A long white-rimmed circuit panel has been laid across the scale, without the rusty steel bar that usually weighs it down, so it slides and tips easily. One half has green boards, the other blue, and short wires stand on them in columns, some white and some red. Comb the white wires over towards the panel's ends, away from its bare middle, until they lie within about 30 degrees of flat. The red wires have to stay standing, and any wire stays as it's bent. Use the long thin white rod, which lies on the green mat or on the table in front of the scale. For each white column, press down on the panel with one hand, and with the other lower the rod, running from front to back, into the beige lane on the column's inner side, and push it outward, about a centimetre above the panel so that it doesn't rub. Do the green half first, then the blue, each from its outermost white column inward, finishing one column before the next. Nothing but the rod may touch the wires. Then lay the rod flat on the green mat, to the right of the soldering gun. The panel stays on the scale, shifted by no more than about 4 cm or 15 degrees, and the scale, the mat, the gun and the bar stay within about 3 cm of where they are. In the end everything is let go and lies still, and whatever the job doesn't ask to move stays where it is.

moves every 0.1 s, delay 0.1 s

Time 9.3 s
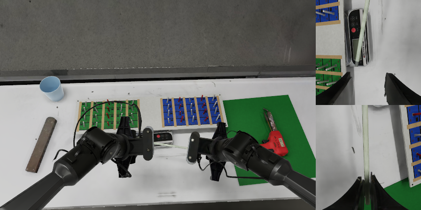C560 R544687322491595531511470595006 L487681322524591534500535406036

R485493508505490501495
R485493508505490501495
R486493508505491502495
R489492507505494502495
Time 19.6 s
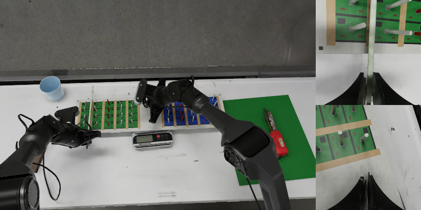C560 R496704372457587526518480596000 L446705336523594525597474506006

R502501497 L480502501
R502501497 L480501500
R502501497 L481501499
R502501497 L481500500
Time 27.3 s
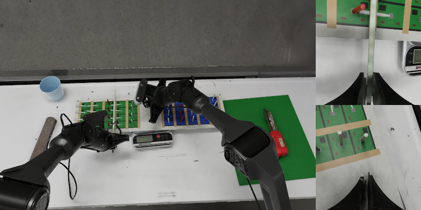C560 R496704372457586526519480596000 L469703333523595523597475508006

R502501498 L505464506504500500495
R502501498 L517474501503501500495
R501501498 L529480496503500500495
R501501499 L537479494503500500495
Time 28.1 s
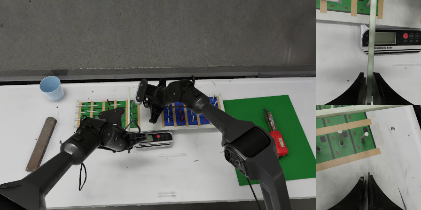C560 R496704372457587526519481596000 L487693326522595521597476507006

L520520508506499499495
L511528511506500499495
L505533511505500499495
L499522510505501499495
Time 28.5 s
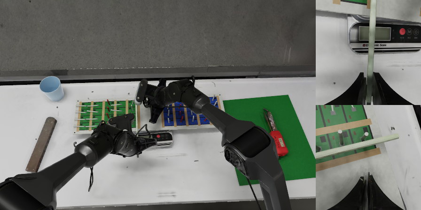C560 R496704372457587526519481596000 L490702326521595522597477509006

L494510509505501499495
L490501508505501499495
L486497508505500499495
L484496507505500499495
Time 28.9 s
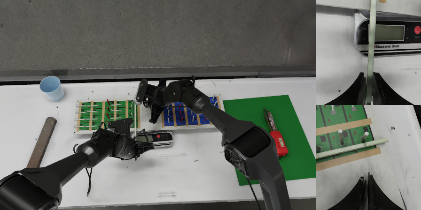C560 R496704372457587526519481596000 L487706326521595522597477506006

L483496507505499499495
L483496507504499499495
L483496507504499499495
L490496507504499499495
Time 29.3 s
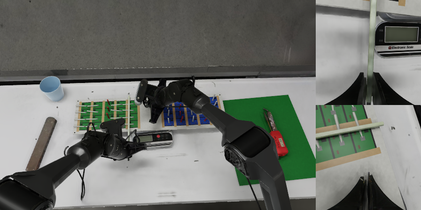C560 R496704372457587526519481596000 L481706326522595522597476507006

L495496506504500499495
R500482499 L503473506504500499495
R501464498 L509451505504500499495
R500451498 L508453506505503501495
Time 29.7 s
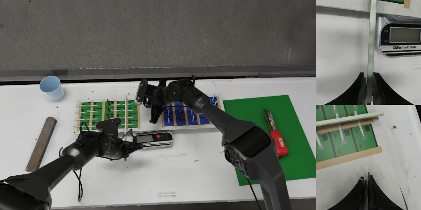C560 R497704370460589521517484597000 L480701326523595522596475508006

R498439503504501503500 L504466507507508503495
R494427507507501506500 L502480506507511504495
R502428500509501505536 L502486506508514505495
R511435490510500504536 L502487507509516505495
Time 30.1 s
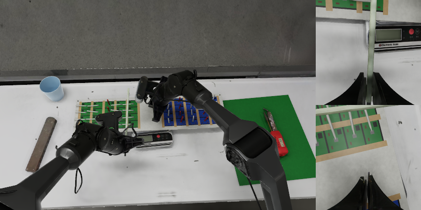C560 R500693367463591518514486598021 L481693326522595523598479497006

R514445487510500503525 L502488508509516505495
R518456483510500503506 L503488508510516505495
R520464482510500502500 L503488508510516505495
R521468482511499502500 L503488508510516505495
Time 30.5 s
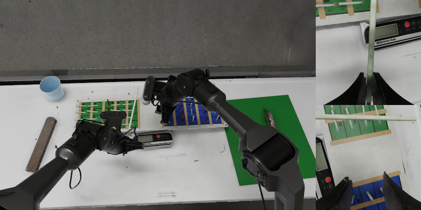C560 R508687358467593518512485598036 L481692325521595523597483482006

R521469483512499503500 L504487508510516505495
R521470483512499503500 L504487508510516505495
R520472484511499503500 L504488508510516504495
R521474484511499502500 L505488508510516504495
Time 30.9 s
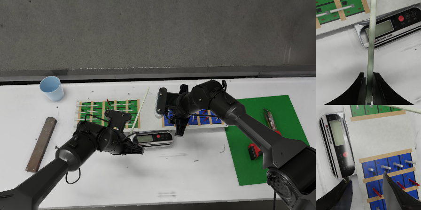C560 R518683348469593520509482598036 L481691325520595524593489466006

R521475484511499501500 L506489508510516505495
R521477484511499501500 L506489508510516505495
R521479484511499501500 L506489508510516505495
R522480483510499501500 L506489508510516504495
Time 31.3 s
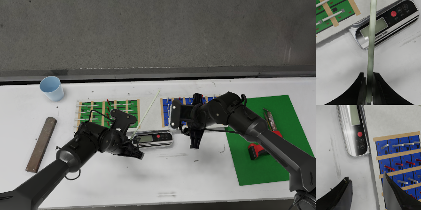C560 R528680338472593523506478597036 L482691325520595525587495450006

R521482484510499501500 L507489508510516504495
R521483483509498501500 L507490508510516504495
R522484482509498500500 L507490508510516504495
R522486483508498499500 L507490509510516504495
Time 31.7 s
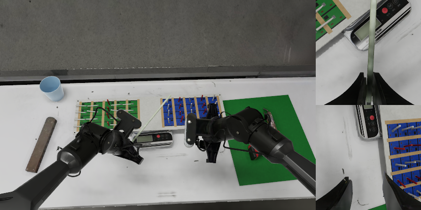C560 R538676328473593526503473596036 L483690324520594526577501437006

R513489492507499500500 L506491509509512503495
R502501497506499500500 L507491509509511503495
R494509500506499500500 L507491509509511502495
R490512501506499500500 L507491510509512502495
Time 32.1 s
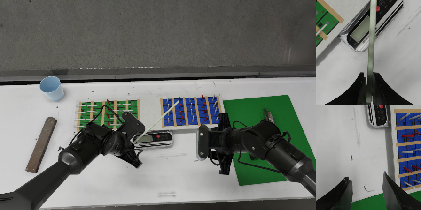C560 R543677321477593527500472596036 L483690323519594526569506428006

R487509503507499501500 L507491510509511502495
R487503507507500502500 L507491510509508501495
R488498510507500503500 L508491510510512502495
R488494512506500504500 L509491510512517504495
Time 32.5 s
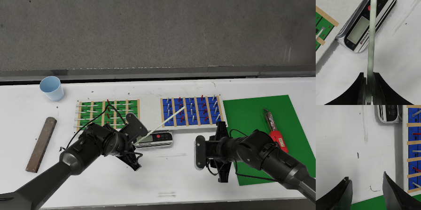C560 R543682319479594528498470596036 L484690323519594527561510421006

R489493512506500504500 L510491509513522505495
R489493512505500504500 L511492509513523505495
R489493512505500504500 L511493509513523505495
R490494510504500504500 L511493509513523505495
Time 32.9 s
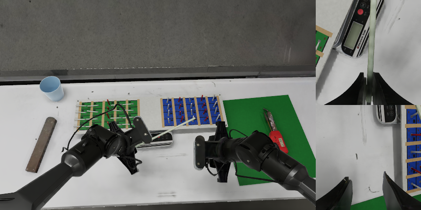C560 R542681320477593531498468595036 L485690323520594528539518410006

R493496508503500503500 L510494508513523505495
R495498505 L510494507513523506495
R497499503 L510494507513523506495
R498499501 L511494508513523505495
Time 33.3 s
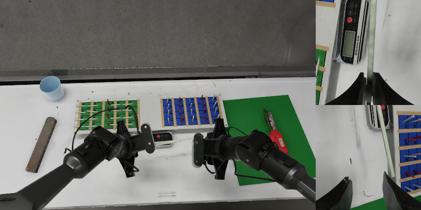C560 R540680322476591533499466594036 L487690322521593529515527405006

L509494509511516503495
L507494509509509501495
L506493509507504499495
L506493509506502498495
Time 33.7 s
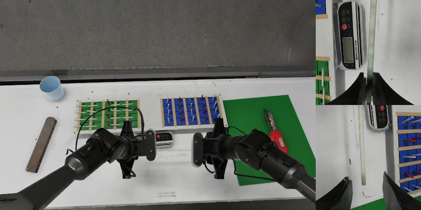C560 R540680322475591533499466594036 L487691322521593530501531405006

L506493509506502498495
L506493509506501498495
L505494507505501498495
L503495505503501499495
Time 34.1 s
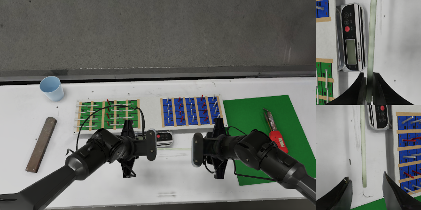C560 R540680322475591533499466594036 L489690324523591534500534406006

L502497503
L501498501
L501498501
L501498501
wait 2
R498511503
R496522507499500499500
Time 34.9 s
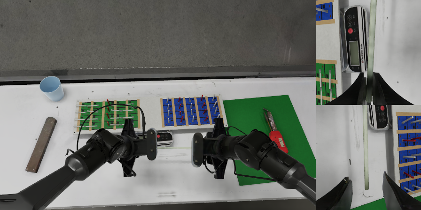C560 R540680323475591533499465594036 L489689324523591534500535406006

R496526508
R497524506
R499516503499500499488
R500510501500500500488
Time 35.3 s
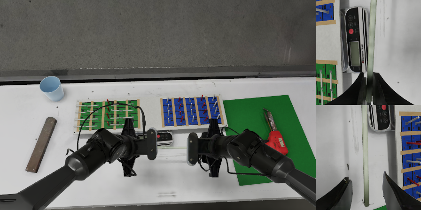C560 R538687325476591533499466594031 L489689324523591534500535406006

R501506499500500500470
R502504498500500500475
R502504498499500499490
R502503498499500499495
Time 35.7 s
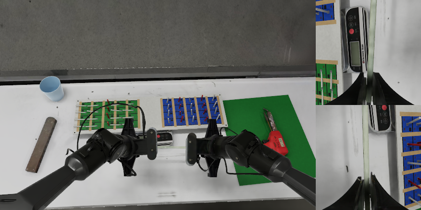C560 R538688325475591533499466594006 L489689325523591535500535406006

R502503498499500499495
R502503498499500499495
R502503498 L500500500500500500521
R502503498 L500500500500500500521
R501502499 L500500500500500500514
hold
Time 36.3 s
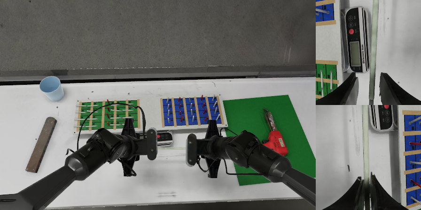C560 R538689325476592532499467594006 L489689325523591535500536407025

hold
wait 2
L493488495
L487475490
L483469487
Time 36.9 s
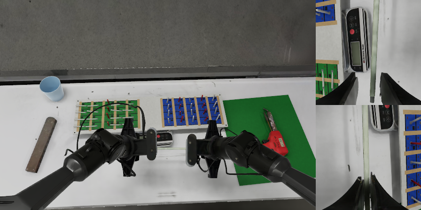C560 R538689325476592532499467594006 L488685323524590536499537407025

R503498504498507503495 L487480490
R505498507496514505495 L492493494
R508499509494518506495 L500502511497497498475
R508499510493520507495 L505505527496494496475
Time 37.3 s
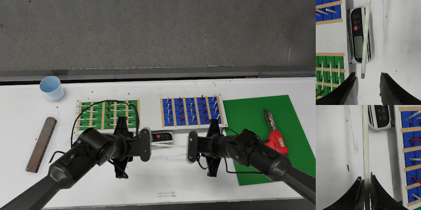C560 R539689326476592532510470595006 L485679322524590536499538407011

R506500507494516505495 L506506529496494496489
R506499507494516505495 L508508533495494495500
R507499508494516506495 L510507537496494494500
R506499507495514505495 L509506532497495494500
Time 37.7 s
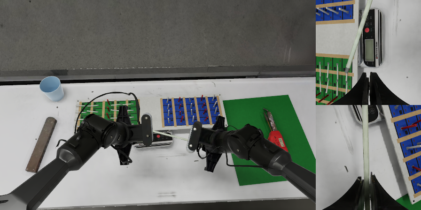C560 R541688329477593530528477593006 L487681333526590534506533406000

R506499507495515505495 L509505534497494493500
R506499507494517506495 L510505537496493493500
R506499507495515505495 L509503532497494493500
R506499507495515506495 L509503533497494493500
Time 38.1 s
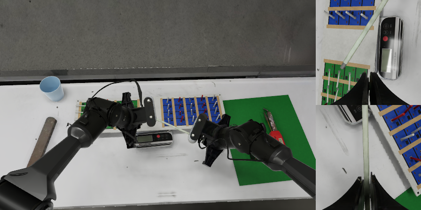C560 R543688332477593529546484588006 L491683346529590533514530406000

R507499507494516506495 L510503535496494492500
R506499506495514505495 L508501530497494493500
R506498507495515506495 L508502530496494493500
R506498507494517506495 L510502532496494492500
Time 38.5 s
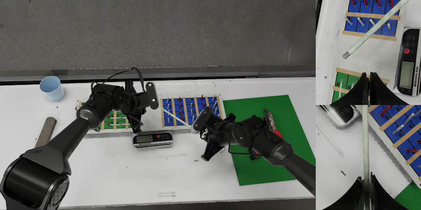C560 R544688334477593528558490581006 L493685356532589533520528406000

R506498506495515505495 L508500527496494493500
R506498507495516506495 L509508524496494492500
R507498507494517506495 L510516523495493492500
R506498506495514506495 L508514518496494492500
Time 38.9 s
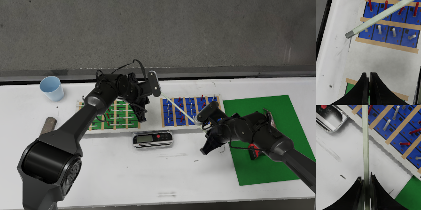C560 R546688336477594526571498570006 L496690366534589531526522406000

R506498506495515506495 L508518515498495494500
R506498507494516506495 L508521513501497495500
R505498506495514505495 L508516511502498495500
R506497507495516506495 L506513507502498496500
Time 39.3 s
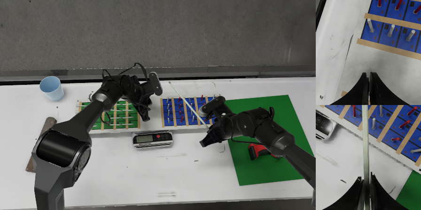C560 R548688339477594525582505558006 L497701371536588530530520407000

R507497507494518507495 L504511502501498496500
R508497508493521508495 L503509500500498497500
R508498509492522508495 L503508499500499497500
R508499509492522509495 L503504498500499497500
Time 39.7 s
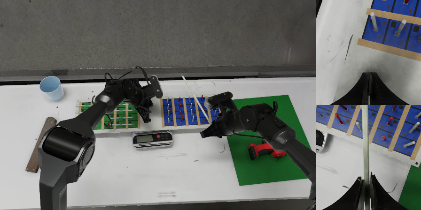C560 R550688342476594524591514539006 L498705372536587532530522407000

R508500509492522509495 L501503496499499497500
R506505506493521508495 L500503494498498498500
R503507503494518507495 L500503493497498498500
R502508501496514506495 L500503493497498498500
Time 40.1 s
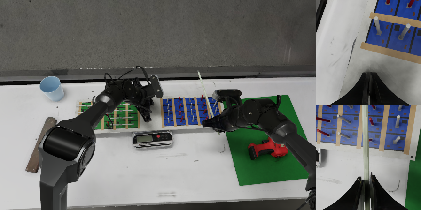C560 R552690345474594521596523515006 L499705373537586534530523407000

R501507501498509504495 L499503493497498498500
R501507500499505502495 L499503493497499499500
R501507500500503502495 L500503493497500499500
R501507499 L500503493497500500500
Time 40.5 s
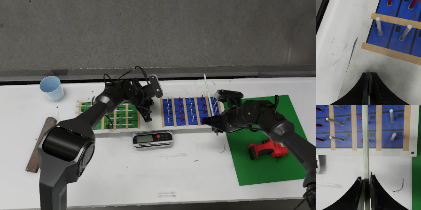C560 R552693345474594521596525508006 L499705373538586534533522408000

R501507499 L499503494
R501504500 L499502495
L499503496
L500502497
